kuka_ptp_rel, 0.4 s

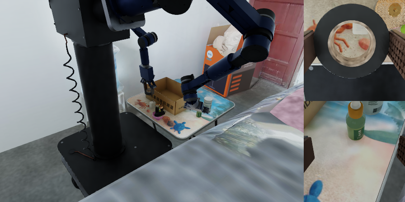R joints -55 64 -83 -30 40 113, 428 -222 98, 66 34 -67, 45 -89 -1, 73. L joints 27 88 -65 119 -60 98, 326 93 126, 13 -1 -99, 0 -100 1, 60. Camera -423 -823 786, 55 65 -53, 76 -65 0

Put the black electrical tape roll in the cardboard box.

R: GRIP(75.4)
L: PTP_REL {A1 -7.20, A2 -3.77, A3 4.24, A4 -11.34, A5 -0.37, A6 10.31}
L: GRIP(51.7)
